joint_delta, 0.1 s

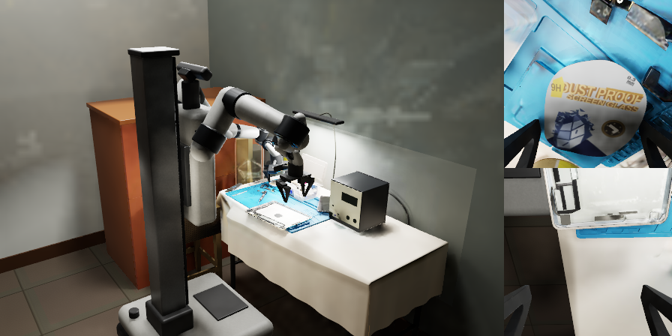R joints -54 73 -74 -141 -7 59 -58, 309 -182 145, 1 -1 -100, 100 0 1, 89. L joints -41 14 -13 -41 -78 -51 -60, 557 229 21, 7 -6 -100, -64 76 -9, 81. Camera -731 -1366 832, 54 77 -34, 81 -58 0

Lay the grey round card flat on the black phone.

R500500500500500500500499 L498507473497522507503494
